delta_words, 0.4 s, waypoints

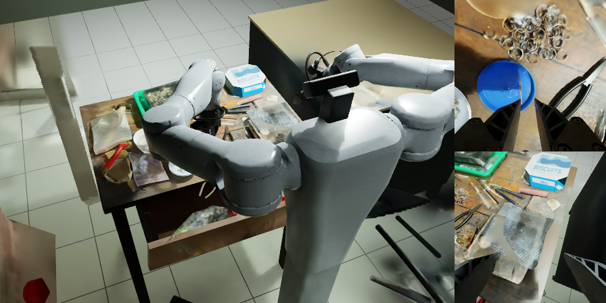R 257 834 1131, -41 79 45, 74 1 67, 78. L -53 940 1038, 1 100 0, 74 -1 67, 17. Camera 984, 0 69 72, 100 0 0

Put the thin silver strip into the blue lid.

R right 1 up 1 away 1 open 1 L left 11 down 4 near 3 ccw 2 close 1
